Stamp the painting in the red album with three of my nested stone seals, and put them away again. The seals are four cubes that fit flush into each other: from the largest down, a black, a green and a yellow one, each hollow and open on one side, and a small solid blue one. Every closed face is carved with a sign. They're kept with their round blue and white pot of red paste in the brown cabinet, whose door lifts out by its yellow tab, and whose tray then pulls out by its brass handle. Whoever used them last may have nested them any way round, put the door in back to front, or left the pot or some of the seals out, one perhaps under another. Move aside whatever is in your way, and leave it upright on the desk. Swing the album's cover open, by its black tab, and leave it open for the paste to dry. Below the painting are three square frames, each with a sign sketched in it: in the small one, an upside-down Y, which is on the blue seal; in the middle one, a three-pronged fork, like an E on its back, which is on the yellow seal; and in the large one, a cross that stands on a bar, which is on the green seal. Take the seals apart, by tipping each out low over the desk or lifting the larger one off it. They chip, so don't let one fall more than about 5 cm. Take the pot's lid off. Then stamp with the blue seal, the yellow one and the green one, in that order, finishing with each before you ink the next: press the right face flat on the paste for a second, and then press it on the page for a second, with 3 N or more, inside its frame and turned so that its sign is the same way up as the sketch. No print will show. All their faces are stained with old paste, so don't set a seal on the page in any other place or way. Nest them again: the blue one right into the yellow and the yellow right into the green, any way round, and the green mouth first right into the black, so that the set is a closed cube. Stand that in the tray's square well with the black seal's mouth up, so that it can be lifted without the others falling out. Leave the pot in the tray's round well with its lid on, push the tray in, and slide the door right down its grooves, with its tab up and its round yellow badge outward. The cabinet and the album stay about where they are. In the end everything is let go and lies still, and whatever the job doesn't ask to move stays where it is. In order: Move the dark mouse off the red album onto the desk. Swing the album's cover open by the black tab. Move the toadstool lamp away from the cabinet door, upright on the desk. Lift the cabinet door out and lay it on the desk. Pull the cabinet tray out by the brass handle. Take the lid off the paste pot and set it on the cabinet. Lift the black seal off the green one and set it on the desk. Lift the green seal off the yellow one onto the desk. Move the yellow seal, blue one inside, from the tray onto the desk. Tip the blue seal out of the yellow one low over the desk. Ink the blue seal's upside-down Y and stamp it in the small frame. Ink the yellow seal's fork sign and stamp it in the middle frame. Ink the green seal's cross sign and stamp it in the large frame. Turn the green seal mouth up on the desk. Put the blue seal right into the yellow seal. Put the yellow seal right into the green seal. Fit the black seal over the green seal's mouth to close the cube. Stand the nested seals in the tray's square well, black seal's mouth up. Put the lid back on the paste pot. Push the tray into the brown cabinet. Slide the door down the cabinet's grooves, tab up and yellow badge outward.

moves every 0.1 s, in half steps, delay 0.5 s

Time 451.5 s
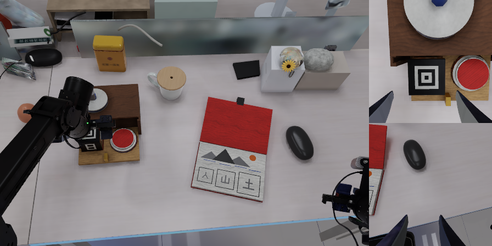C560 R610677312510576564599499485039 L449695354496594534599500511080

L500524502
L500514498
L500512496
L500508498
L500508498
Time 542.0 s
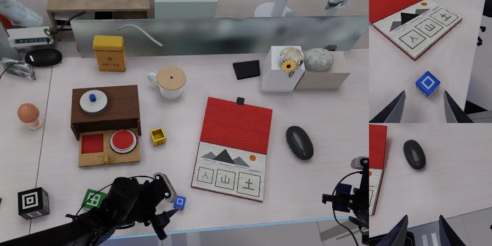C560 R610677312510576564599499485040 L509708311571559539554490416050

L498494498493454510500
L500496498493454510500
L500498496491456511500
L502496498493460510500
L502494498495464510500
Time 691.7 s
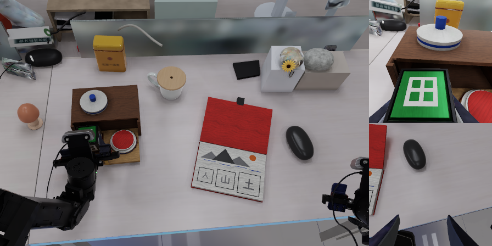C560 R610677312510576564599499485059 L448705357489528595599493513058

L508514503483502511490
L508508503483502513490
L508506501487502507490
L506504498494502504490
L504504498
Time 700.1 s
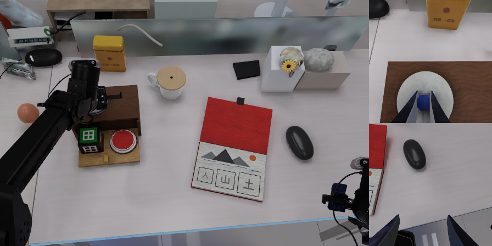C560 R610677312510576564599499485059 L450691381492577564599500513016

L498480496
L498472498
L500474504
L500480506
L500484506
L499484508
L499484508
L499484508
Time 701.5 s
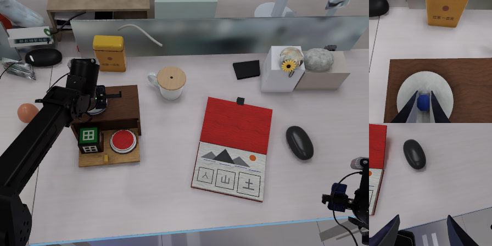C560 R610677312510576564599499485059 L450689380492578561599500512016

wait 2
L509492487
L518484475502502500490
L533480454504502500490
L542482443506500500490
L540486447
L538492449506498500490
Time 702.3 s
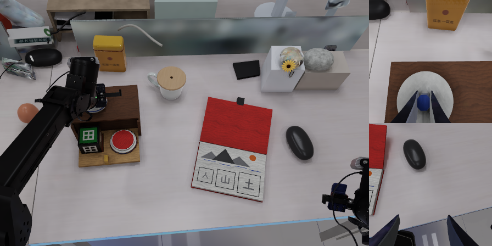C560 R610677312510576564599499485059 L450688380492578563599500513016

L536498442506498500490
L536500444506498500490
L540510449506498498490
L538524447506498498490
L533528454
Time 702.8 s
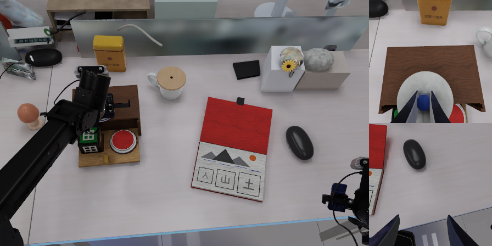C560 R610677312510576564599499485059 L457683370492575566599501511016

L527532464504498500490
L518534471506496500490
L516538473
L516530477
L511522483
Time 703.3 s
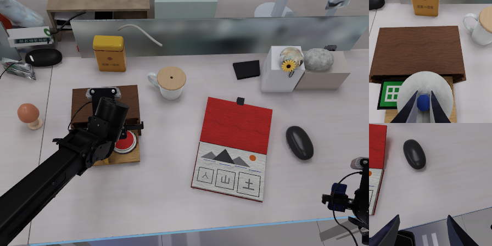C560 R610677312510576564599499485059 L467686355492572569599501511016

L505516488
L503516490
L503516490502498500490
L505516488
L505516488
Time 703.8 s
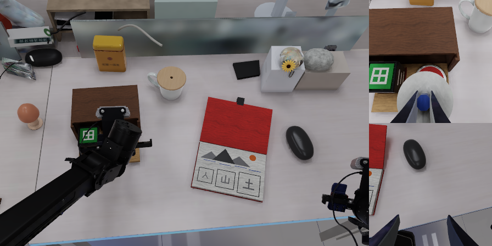C560 R610677312510576564599499485059 L471692350491570571599501512016

L505516488
L505516488
L503512492
L500508496
L498506498
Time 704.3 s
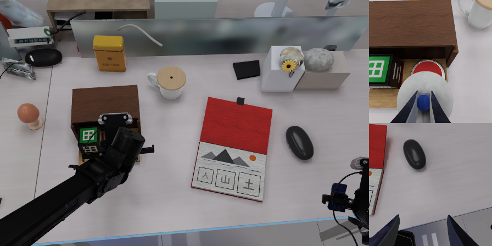C560 R610677312510576564599499485059 L472695348491569572599500512016

L498506496
L498506496
L498504498
hold
hold
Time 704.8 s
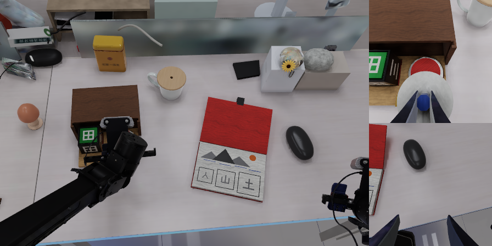C560 R610677312510576564599499485059 L473696347491569572599500512016

L497506510
L499508518
L497516536
L497518548
L499514536
L502514528
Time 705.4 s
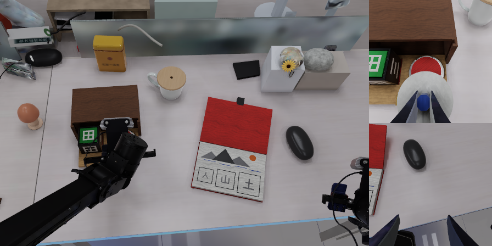C560 R610677312510576564599499485059 L473697346491569572599500513016

L504514526502504500490
L502512522
L501510516
L503510516
L503510516
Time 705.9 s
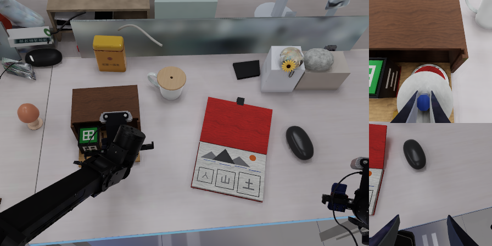C560 R610677312510576564599499485059 L471701353489569571599501514016

L501508516
L503504512
L502506506
L502508504492504497490
L502512504486504497490
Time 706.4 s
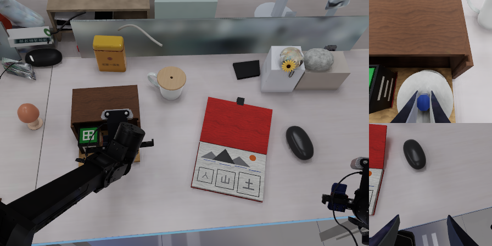C560 R610677312510576564599499485059 L471704357489569572599501514016

L502514506480502497490
L502514504478502498490
L502510500486502499490
L502508498492502497490
L502506498
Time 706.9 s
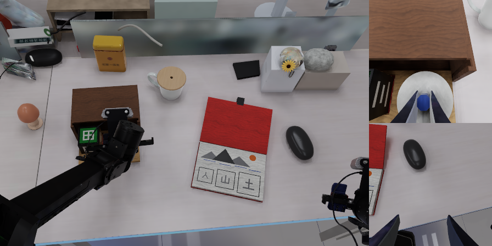C560 R610677312510576564599499485059 L471705359490571570599500513016

L502504498
L502504498
L502506498
L500504498
hold
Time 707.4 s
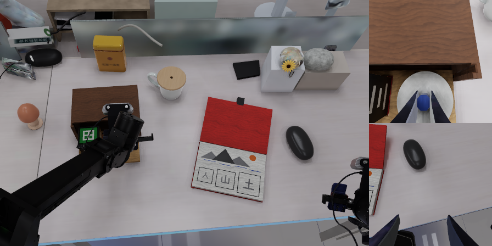C560 R610677312510576564599499485059 L471706359491576564599501513016

L502504498
L502504498
hold
hold
hold
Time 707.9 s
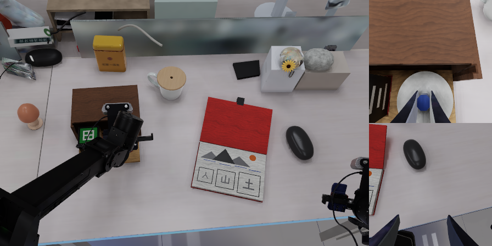C560 R610677312510576564599499485059 L471706359492577563599500513016

L500502498500500500519
L500502500500500500519
L500502500500500500516
hold
hold
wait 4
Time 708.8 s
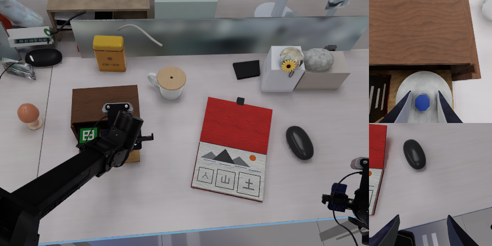C560 R610677312510576564599499485059 L471706359492577563599500512034

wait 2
L501492492
L503484486
L500470470506500502500
L497456458514500503500
L485454463530498502500
L476456476542498501500
L468472478548498501500
L470476478552498504500
L473496480546498503500
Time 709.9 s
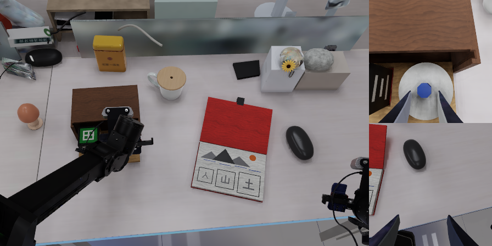C560 R610677312510576564599499485059 L471706354491577563599502512034

L479508486542500501500
L486516499530500498500
L493520510520498497500
L499510516512498497500
L497504514508498499500
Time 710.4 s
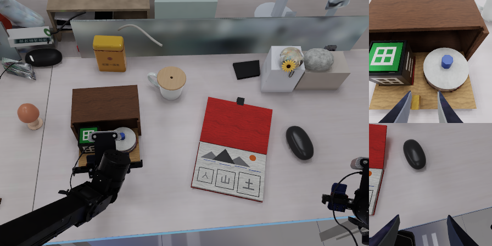C560 R610677312510576564599499485059 L463705343488556582599503513034

L499494510508500499500
L499490508506500498500
L502488506506500498466
L502488506504500498466
L502488506504500498480
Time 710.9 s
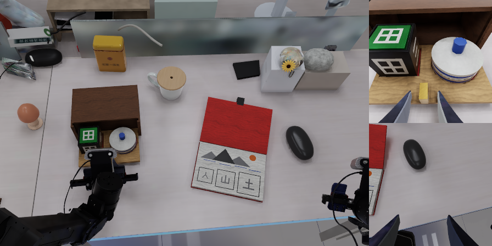C560 R610677312510576564599499485059 L461712342488547588599501512034

L500488506504498498491
L500488506504498500491
L500490506504498500491
L499490518
L498492528
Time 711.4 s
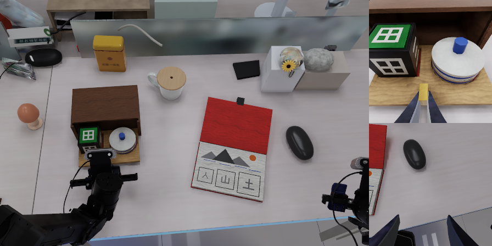C560 R610677312510576564599499485059 L461713343489546588599501512010

L496492552
L495492568
L493492574
L493494568
L497494548
L497494540
L497494536
